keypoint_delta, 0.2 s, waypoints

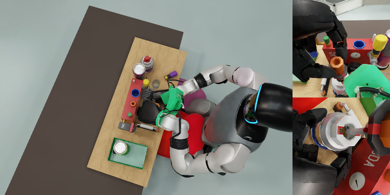R 35 1039 196, -21 50 -84, -97 0 25, 63, tips -1 48 135, -4 122 128, -42 41 60. L 36 925 201, 17 96 20, 76 0 -65, 21, tips 5 -71 129, 1 -101 125, -42 -41 59. Camera 1110, 0 97 26, 100 0 0

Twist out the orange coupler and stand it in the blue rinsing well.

R500500500458500510543500489t500500500m500500500 L472467516492499511525500485
